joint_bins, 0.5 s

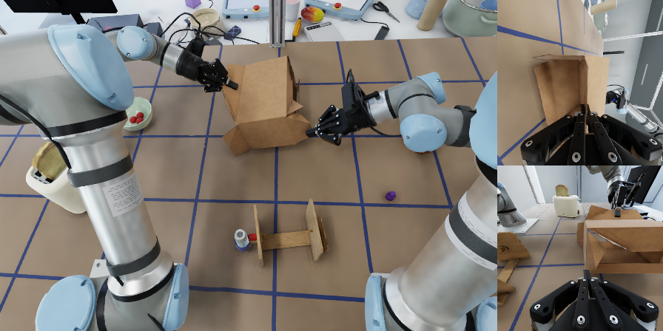R joints 81 -73 125 -132 -36 -104, 489 -101 104, 3 82 -58, 100 -3 0, 1. L joints -79 -128 -82 -101 33 42, 637 133 146, -19 -89 -41, -2 -42 91, 3. Camera 1 -2 775, 49 10 -87, 6 -100 -8

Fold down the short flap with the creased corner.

133 138 116 122 129 137 1 128 128 128 128 128 128 0
